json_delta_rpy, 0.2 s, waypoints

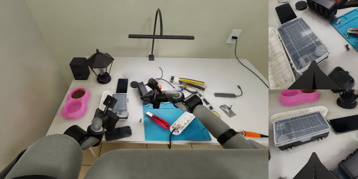R 508 10 100, 27 85 -45, 95 -30 0, 0. L 409 144 106, 74 -37 -56, -50 -87 -7, 0. Base. Camera 61 60 639, 69 -1 -73, 0 -100 1

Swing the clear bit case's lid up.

{"right": {"position": {"x": 0.1, "y": -0.7, "z": -0.8}, "rotation": {"roll": 0.3, "pitch": 0.1, "yaw": -0.4}}, "left": {"position": {"x": -0.1, "y": 0.2, "z": -0.3}, "rotation": {"roll": 0.5, "pitch": 0.5, "yaw": 0.4}}, "base": {"forward": 10.0, "left": 0.5, "turn_left": 0.0}}
